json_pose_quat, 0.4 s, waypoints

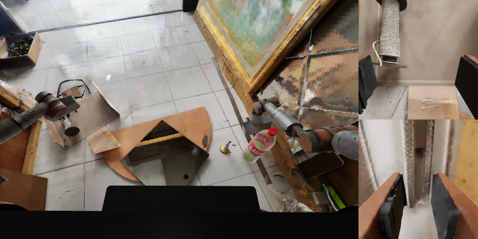R 630 -455 27, 0 -32 -95, 20 -93 31, 21. L 670 612 188, 33 27 -90, 66 -75 2, 62. Base. Camera 154 -2 959, 53 1 -85, 1 -100 -1
{"right": {"position": [0.630, -0.455, 0.027], "rotation": [0.161, 0.982, 0.099, -0.016], "gripper": 0.021}, "left": {"position": [0.670, 0.612, 0.188], "rotation": [0.070, -0.913, -0.343, -0.209], "gripper": 0.062}, "base": [0.000, 0.000, 0.000]}

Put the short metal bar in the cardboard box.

{"right": {"position": [0.627, -0.441, 0.028], "rotation": [0.160, 0.982, 0.098, -0.016], "gripper": 0.009}}
